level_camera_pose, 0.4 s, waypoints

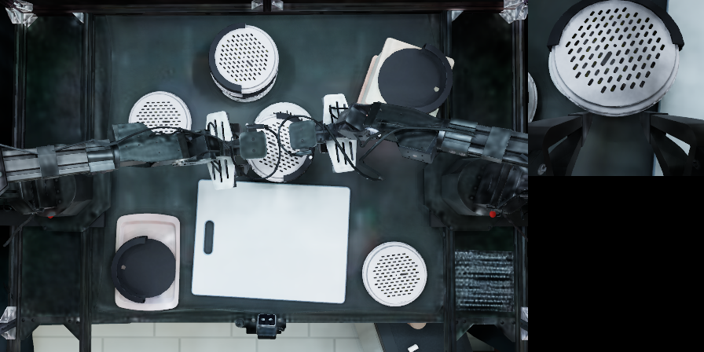R 112 789 102, -31 95 -4, 13 0 -99, 5. L -53 792 76, 49 87 6, 11 0 -99, 50. Camera 867, -1 100 3, 100 1 0
R528697275469595496513500401005 L487698269549587506511500401050

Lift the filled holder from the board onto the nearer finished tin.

R527698280467594495516501401004 L492696276553584507513500401050
